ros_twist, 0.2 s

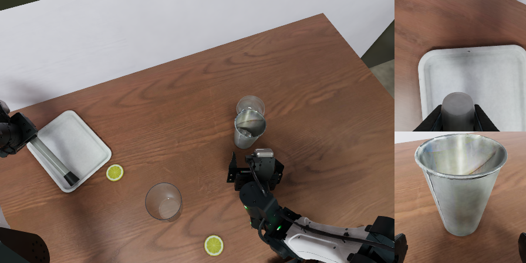R 308 -229 90, 88 -33 -35, -35 -94 0, 91. L 587 322 106, 43 0 -90, 32 -94 15, 23. Camera 155 -14 760, 38 -14 -91, -37 -93 0

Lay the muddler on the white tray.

right_twist: {linear: {x: 0.000, y: 0.000, z: 0.000}, angular: {x: 0.00, y: 0.00, z: 0.00}}
right_gripper: {position: 0.091}
left_twist: {linear: {x: 0.024, y: 0.015, z: -0.057}, angular: {x: 0.00, y: 0.00, z: 0.00}}
left_gripper: {position: 0.021}
